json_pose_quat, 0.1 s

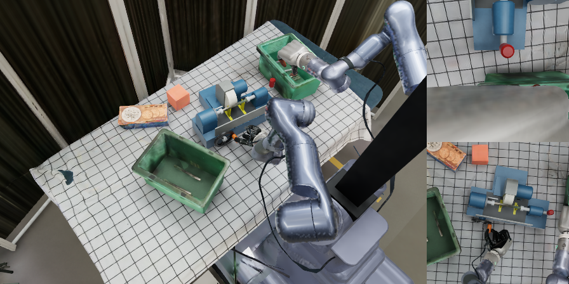R 456 -277 222, 8 -2 -100, 98 -17 9, 36, tips -13 92 121, -28 122 144, -27 72 89, -41 85 76, -54 84 63. L 417 6 59, 75 52 -41, 6 -67 -74, 18, tips 0 100 109, 18 120 135, 22 85 85, 38 88 75, 62 88 84. Camera -26 490 1081, 41 -34 -85, -63 -77 0
{"right": {"position": [0.456, -0.277, 0.222], "rotation": [0.033, 0.766, 0.642, 0.027], "gripper": 0.036, "thumb": [-0.013, 0.092, 0.121], "index": [-0.028, 0.122, 0.144], "middle": [-0.027, 0.072, 0.089], "ring": [-0.041, 0.085, 0.076], "little": [-0.054, 0.084, 0.063]}, "left": {"position": [0.417, 0.006, 0.059], "rotation": [0.382, -0.828, 0.142, -0.385], "gripper": 0.018, "thumb": [0.000, 0.100, 0.109], "index": [0.018, 0.120, 0.135], "middle": [0.022, 0.085, 0.085], "ring": [0.038, 0.088, 0.075], "little": [0.062, 0.088, 0.084]}}

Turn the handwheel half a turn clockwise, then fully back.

{"right": {"rotation": [0.033, 0.766, 0.641, 0.026], "gripper": 0.043, "index": [-0.028, 0.121, 0.144]}, "left": {"position": [0.417, 0.006, 0.052], "gripper": 0.000}}
